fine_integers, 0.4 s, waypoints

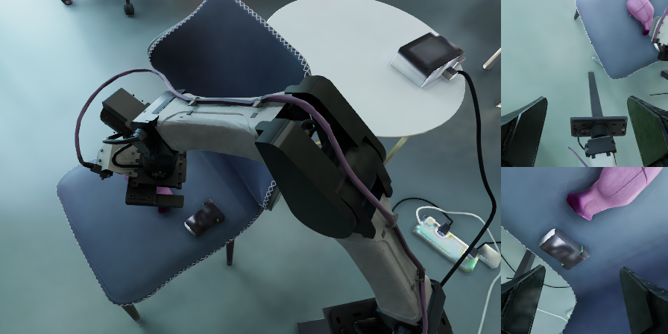R 326 59 577, 9 24 -97, 99 -14 6, 82. L 280 332 899, 45 -1 -89, 0 -100 1, 87. Camera 31 -6 1162, 47 -16 -87, -19 -98 8
32591,5936,57668,-22539,-19780,-3464,8247,28039,33230,89879,30484,-17,7294,8700

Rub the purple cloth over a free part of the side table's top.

36390,9863,56103,-26584,-11399,-4271,8270,28037,33223,89882,30479,-22,7294,8700
